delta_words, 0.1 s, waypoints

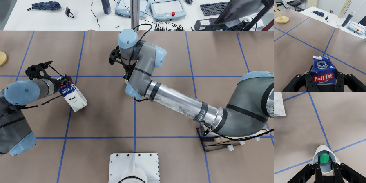R -35 698 363, 0 100 0, 34 0 94, 34. L -402 650 290, -12 86 50, 89 -14 44, 72. Camera 795, 1 94 35, 100 -1 0

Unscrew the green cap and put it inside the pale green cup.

R down 12 near 1 tipaway 0 close 13 L left 14 down 20 away 22 tipnear 9 tipright 6 close 1
